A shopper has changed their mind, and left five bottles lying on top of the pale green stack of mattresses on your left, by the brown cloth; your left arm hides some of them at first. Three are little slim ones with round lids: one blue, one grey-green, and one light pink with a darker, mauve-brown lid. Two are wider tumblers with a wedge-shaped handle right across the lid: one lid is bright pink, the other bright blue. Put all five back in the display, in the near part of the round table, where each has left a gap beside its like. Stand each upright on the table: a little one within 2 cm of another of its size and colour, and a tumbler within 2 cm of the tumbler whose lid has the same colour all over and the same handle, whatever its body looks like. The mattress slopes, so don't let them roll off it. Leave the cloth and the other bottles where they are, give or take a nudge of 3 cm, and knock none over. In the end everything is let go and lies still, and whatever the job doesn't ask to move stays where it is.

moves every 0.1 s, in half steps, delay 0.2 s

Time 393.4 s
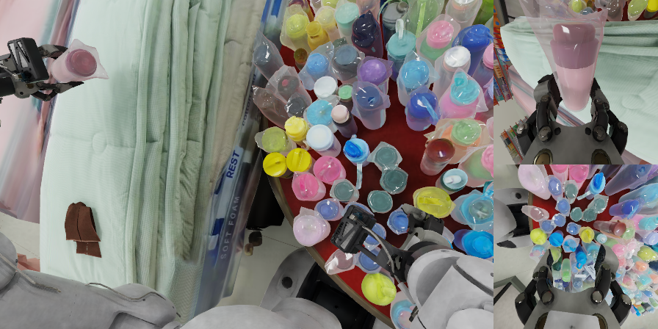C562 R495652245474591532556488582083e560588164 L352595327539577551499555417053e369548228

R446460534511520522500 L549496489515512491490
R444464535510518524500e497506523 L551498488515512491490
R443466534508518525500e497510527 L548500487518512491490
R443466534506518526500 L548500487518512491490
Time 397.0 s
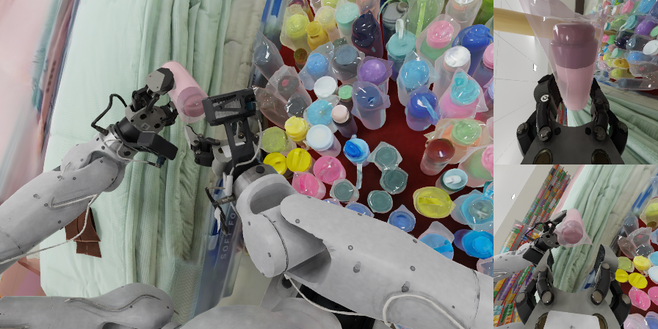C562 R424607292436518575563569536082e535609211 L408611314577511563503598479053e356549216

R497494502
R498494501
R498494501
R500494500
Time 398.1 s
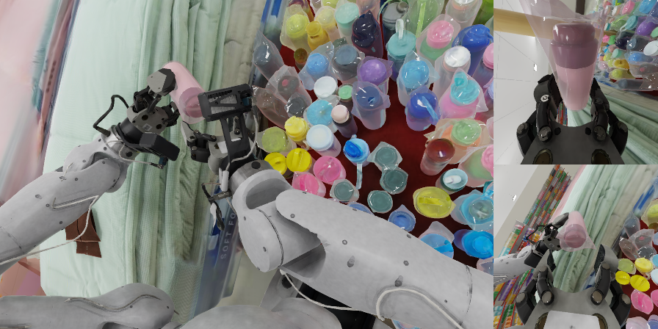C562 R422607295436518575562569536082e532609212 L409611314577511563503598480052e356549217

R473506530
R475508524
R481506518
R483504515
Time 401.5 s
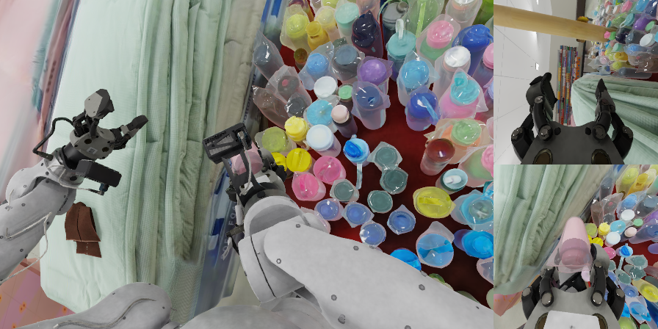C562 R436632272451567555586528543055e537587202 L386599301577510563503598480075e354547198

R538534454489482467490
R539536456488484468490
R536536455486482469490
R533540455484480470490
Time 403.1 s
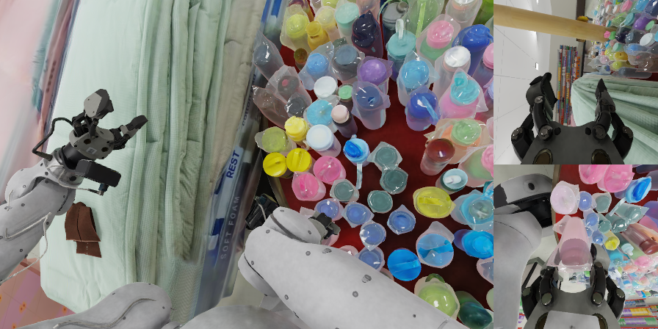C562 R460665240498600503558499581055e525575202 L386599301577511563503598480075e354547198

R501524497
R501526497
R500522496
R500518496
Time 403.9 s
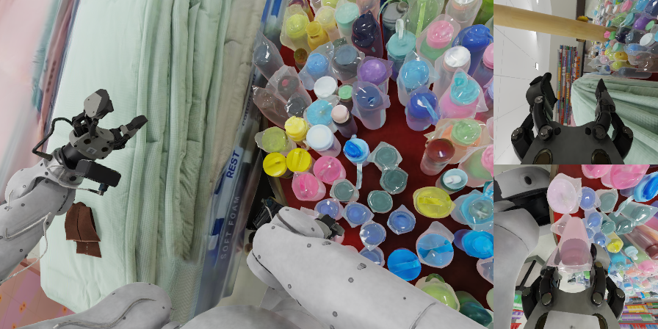C562 R460673239500600501557499582055e524578205 L386599301577511563503598480075e354547198

R501510497
R499506498
hold
hold
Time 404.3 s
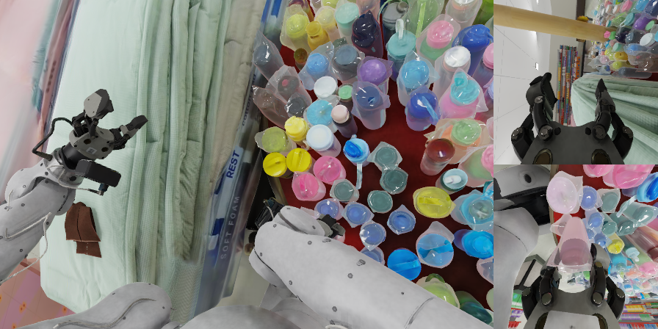C562 R460674238500600500557500582055e524580206 L386599302577511563503598480075e354547198

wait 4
R502528499500504500490
R503554501500508500490
R501568495
R501566495
R500566496
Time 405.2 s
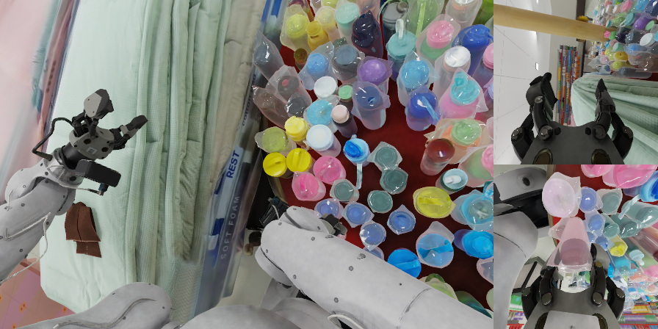C562 R460681239500600501559500580055e523582208 L386599302577511563503598480075e354547198

R501566497
R500566496e495548524
R501566497e497550523
R497568495
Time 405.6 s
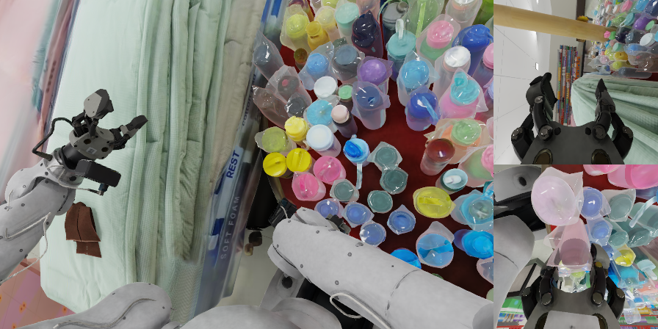C562 R460694239500600501559499580055e521589212 L386599302577511563503598480075e354547198

R500562496
R500540496
R502532499
R499532503
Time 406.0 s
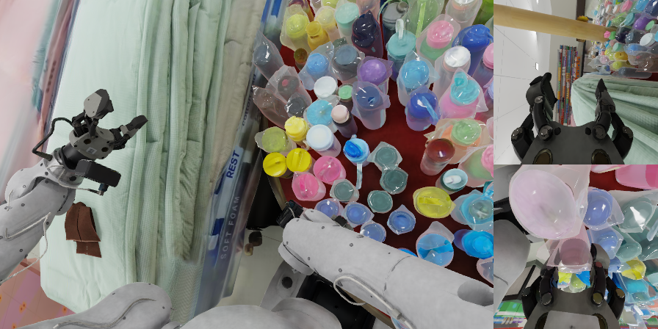C562 R460707238500600500559500580055e520597216 L386599302577511563503598480075e354547198

R502534499
R499528498
R500522500
R500516500
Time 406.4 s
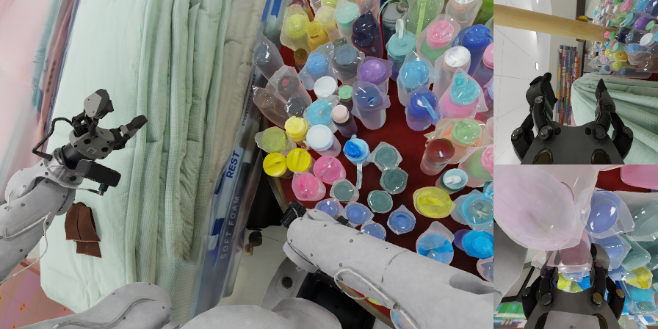C562 R460713238500600500559500580055e519601217 L386599302577511563503598480075e354547198

R500514500
R500510500
R500510500
R501512502
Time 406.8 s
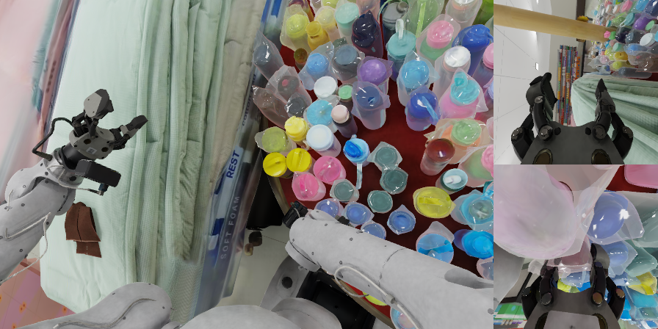C562 R460715238500600500559500580055e518603218 L386599302577511563503598480075e354547198

R500514500
R500508500
hold
Re506508499
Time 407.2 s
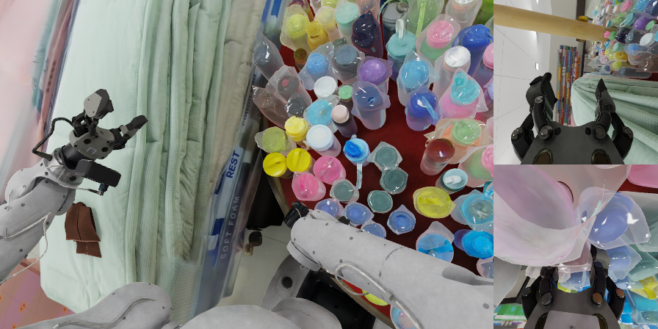C562 R460718238500600500559500580055e518604218 L386599302577511563503598480075e354547198

Re506508499
R500500500500502500514
R501500502500502500511
R500500500500500500508
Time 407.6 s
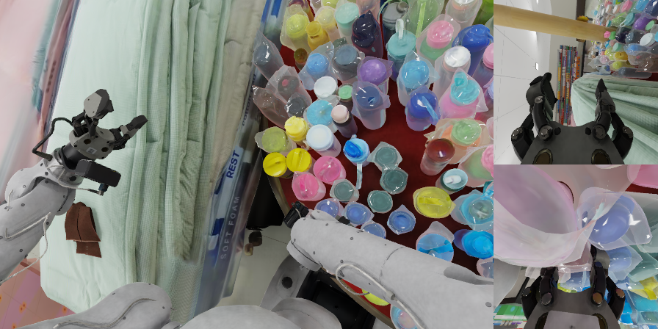C562 R460718238500600500559500580056e518605218 L386599302577511563503598480075e354547198

hold
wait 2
R500484500
R500470500
R499452503
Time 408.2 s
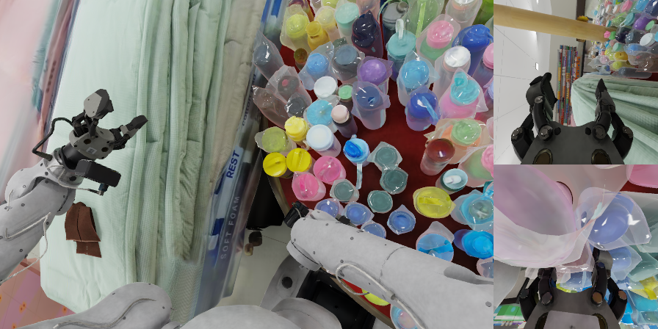C562 R460717238500600500560500580065e519604218 L386599302577511563503598480075e354547198

R501442502
R499426503
R499416503
R500406504
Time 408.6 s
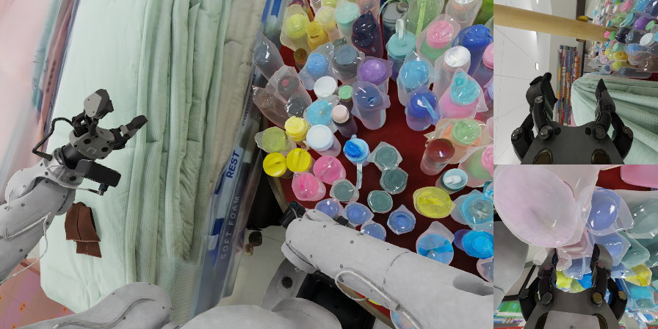C562 R460707238500600499560500580065e521598216 L386599302577511563503598480075e354547198

R500400504e526458473
R501398506e526462473
R499400505
R499438505
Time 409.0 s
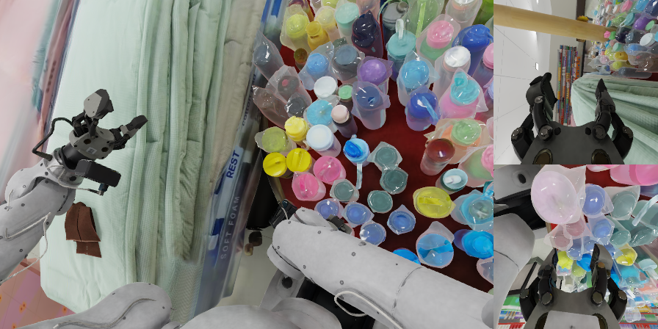C562 R461690238501600499559500580065e524591212 L386599302577511563503598480075e354547198

R499476505
hold
hold
hold
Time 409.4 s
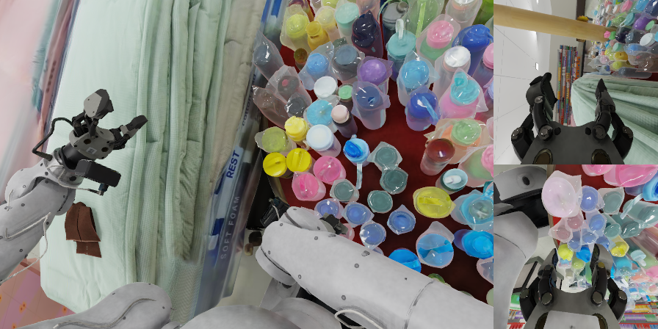C562 R460681239500600500560500580065e526586209 L386599302577511563503598480075e354547198

hold
hold
hold
hold
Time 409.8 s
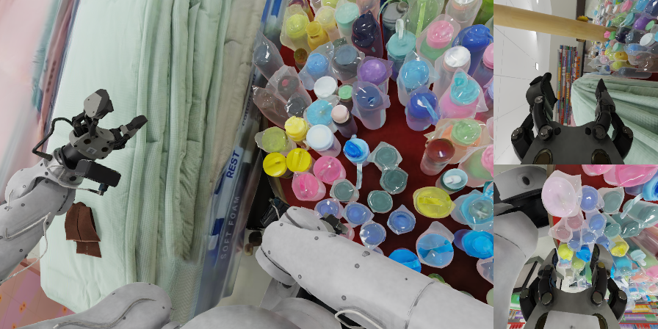C562 R460680239500600500560500580065e526586209 L386599302577511563503598480075e354547198

hold
hold
hold
hold
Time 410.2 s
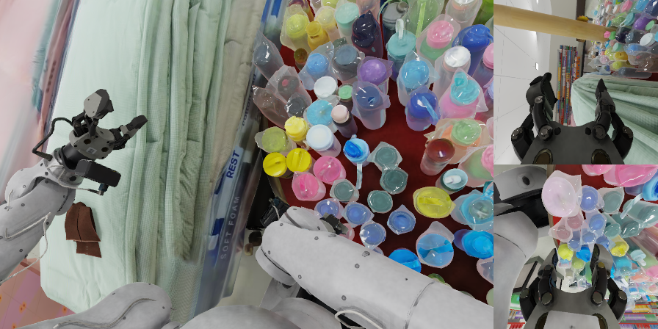C562 R460680239500600500560500580065e526586209 L386599302577511563503598480075e354547198

hold
hold
hold
hold
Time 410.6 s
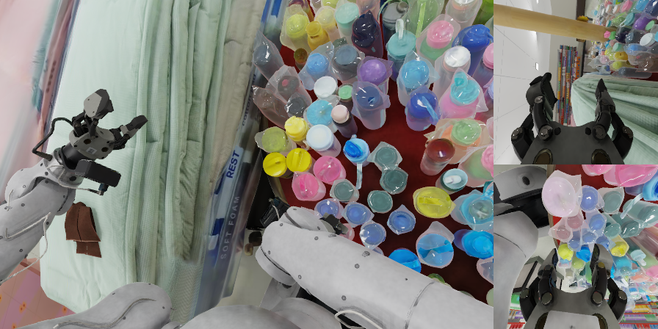C562 R460680239500600500560500580065e526586209 L386599302577511563503598480075e354547198

done
